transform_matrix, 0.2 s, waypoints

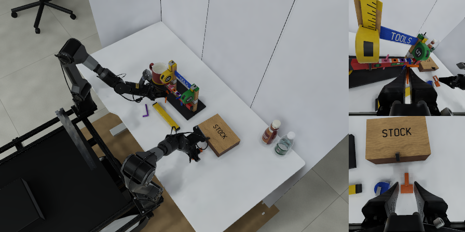R 274 -262 54, 50 -6 -86, -11 -99 0, 36. L 304 26 137, 79 -48 -37, -31 -84 43, 5. Camera -151 -672 1291, 31 42 -85, 81 -59 0
right matrix: 0.858 -0.114 0.501 0.274 -0.099 -0.994 -0.055 -0.262 0.504 -0.002 -0.864 0.054; gripper: 0.036
left matrix: 0.527 -0.312 0.791 0.304 0.227 -0.845 -0.485 0.026 0.819 0.435 -0.374 0.137; gripper: 0.005

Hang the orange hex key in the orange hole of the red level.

right matrix: 0.858 -0.111 0.501 0.275 -0.100 -0.994 -0.050 -0.262 0.504 -0.007 -0.864 0.054
left matrix: 0.466 -0.342 0.816 0.309 0.206 -0.855 -0.476 0.025 0.860 0.390 -0.328 0.150; gripper: 0.000
